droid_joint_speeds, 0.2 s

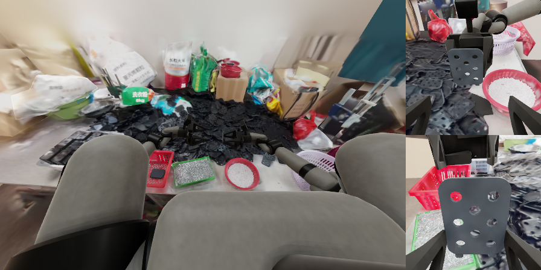R joints -8 42 -23 -93 33 -12 -69, 489 -62 208, 4 99 -11, 100 -5 -4, 54. L joints -6 43 -18 -104 31 -5 -70, 483 52 250, 0 -99 -13, -100 0 -2, 75. Torso joints 678. Base. Camera 64 58 678, 70 0 -72, 0 -100 0

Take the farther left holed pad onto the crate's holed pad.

[0.05, -0.40, 0.02, 0.27, 0.00, -0.26, -0.28, 0.52, 0.01, -0.57, -0.14, 0.29, 0.00, -0.05, 0.00, 0.15, 0.000, 0.000, 0.000, 0.00]
